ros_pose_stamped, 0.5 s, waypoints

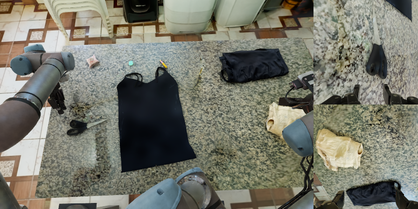R 387 -561 356, 42 -20 -88, 22 97 -12, 86. L 503 400 66, -62 -18 -76, -75 -12 65, 44. Camera 99 -66 1000, 41 -1 -91, -2 -100 0
right_pose: {position: {x: 0.3867, y: -0.5610, z: 0.3559}, orientation: {x: 0.094, y: 0.966, z: -0.084, w: 0.227}}
right_gripper: {position: 0.0863}
left_pose: {position: {x: 0.5026, y: 0.3998, z: 0.0657}, orientation: {x: 0.722, y: -0.599, z: -0.194, w: 0.287}}
left_gripper: {position: 0.0436}

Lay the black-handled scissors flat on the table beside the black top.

right_pose: {position: {x: 0.3867, y: -0.5609, z: 0.3557}, orientation: {x: 0.094, y: 0.966, z: -0.084, w: 0.227}}
right_gripper: {position: 0.0865}
left_pose: {position: {x: 0.5120, y: 0.4170, z: 0.1768}, orientation: {x: 0.748, y: -0.629, z: -0.104, w: 0.184}}
left_gripper: {position: 0.0876}
